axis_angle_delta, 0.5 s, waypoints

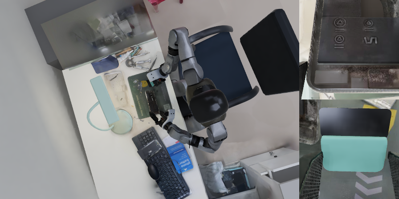R 155 -210 69, 59 12 -80, 6 -99 -11, 44. L 210 -49 61, 30 -81 -51, -67 20 -72, 71. Camera 242 -58 1486, -2 -5 -100, -92 40 0

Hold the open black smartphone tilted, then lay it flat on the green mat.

right position: -0.1 4.4 -0.8; rotation: 0.30 -0.34 -0.89 18.7; gripper: 3.0
left position: 0.7 0.1 1.6; rotation: -0.10 -0.99 -0.10 25.3; gripper: 5.5
